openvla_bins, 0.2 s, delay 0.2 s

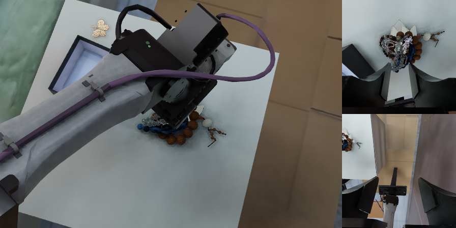R 294 67 449, 11 -21 97, 97 25 -6, 87. L -4 -13 712, 18 7 98, 71 68 -18, 38. Camera 755, 0 -26 -97

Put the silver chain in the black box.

128 128 128 128 128 128 255 128 128 128 128 128 128 113
